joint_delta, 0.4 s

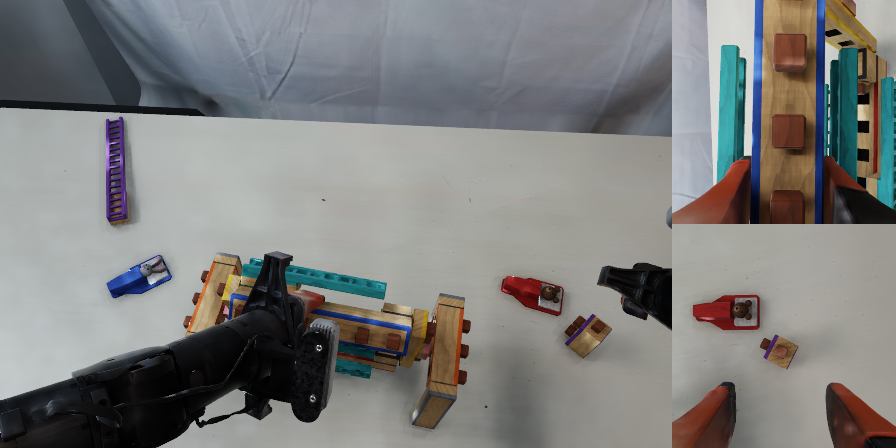R joints -11 67 -51 -1 55 8, 262 -354 221, 43 -12 -90, -32 -95 -2, 44. L joints -51 71 -45 32 25 25, 221 30 231, 59 -48 -65, -69 11 -71, 31. Camera -7 -9 758, 55 3 -83, 5 -100 0

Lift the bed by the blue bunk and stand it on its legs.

R500500500500500500501 L445482528567524400469
